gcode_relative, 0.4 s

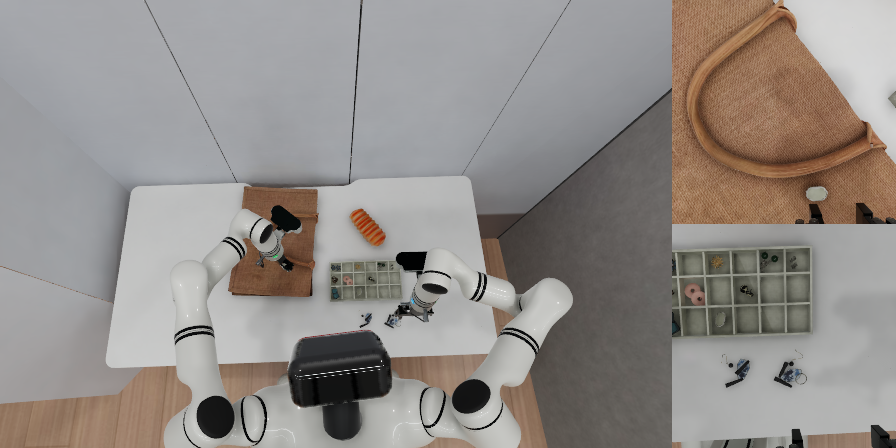R 213 -203 181, -11 0 -99, 0 -100 0, 59. L 393 158 88, -1 -8 -100, -66 -75 7, 32. Camera 68 11 1303, 35 -1 -94, -4 -100 0

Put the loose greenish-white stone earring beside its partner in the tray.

T2 G91 G1 X0.2 Y3.0 Z-0.8 A0.3 B0.0 C-0.1 S33.4
